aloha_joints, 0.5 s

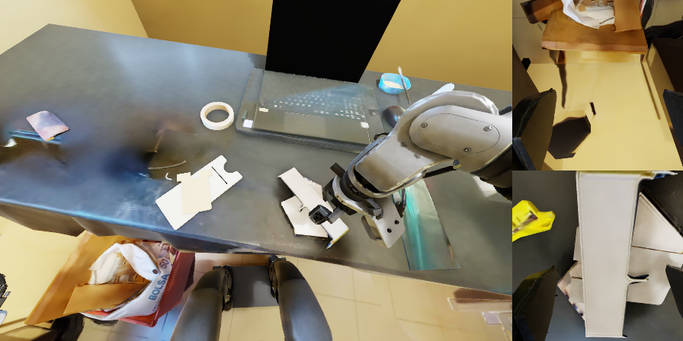R joints -71 -56 72 6 -70 -73 25, 231 -166 51, -5 0 -100, -56 83 2, 79. L joints 2 102 -57 16 12 -9 -13, 88 455 17, 6 30 -95, -98 21 0, 78. Camera 153 3 381, 45 -6 -89, -4 -100 5
[0.039, 1.779, -0.989, 0.281, 0.210, -0.159, -0.222, 0.98, -1.241, -0.975, 1.264, 0.102, -1.223, -1.268, 0.438, 0.99]

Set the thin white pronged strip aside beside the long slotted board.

[0.054, 1.890, -0.994, 0.193, 0.149, -0.135, -0.223, 1.00, -1.301, -0.987, 1.324, 0.107, -1.197, -1.224, 0.428, 0.99]
